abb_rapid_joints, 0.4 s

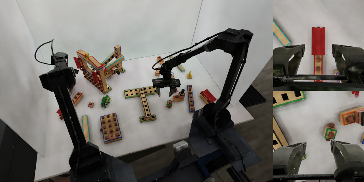R joints 19 9 40 3 46 43, 262 -183 97, -9 0 -100, -44 -90 5, 50. L joints 0 41 -20 19 89 41, 453 366 147, -33 33 -89, 70 72 1, 56. Camera -220 190 828, 60 -24 -76, -38 -92 -1
T_ROB_R: MoveAbsJ [19.0,8.7,39.8,2.6,45.7,43.2], vmax, fine, tool0;
T_ROB_R: g_MoveTo 50.4;
T_ROB_L: MoveAbsJ [0.4,40.7,-20.2,18.8,89.3,40.5], vmax, fine, tool0;
T_ROB_L: g_MoveTo 55.6;

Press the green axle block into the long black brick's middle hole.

T_ROB_R: MoveAbsJ [5.8,10.9,44.4,15.8,45.4,31.1], vmax, fine, tool0;
T_ROB_R: g_MoveTo 50.6;
T_ROB_L: g_MoveTo 55.7;
